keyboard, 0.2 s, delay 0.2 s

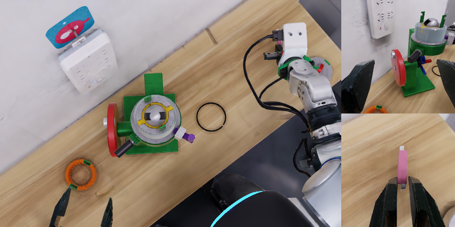R 259 999 376, -6 70 71, 100 0 9, 9. L -145 806 14, 26 5 96, 97 -1 -26, 69. Camera 1050, 0 98 21, 100 0 0

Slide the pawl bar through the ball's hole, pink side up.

R> x9
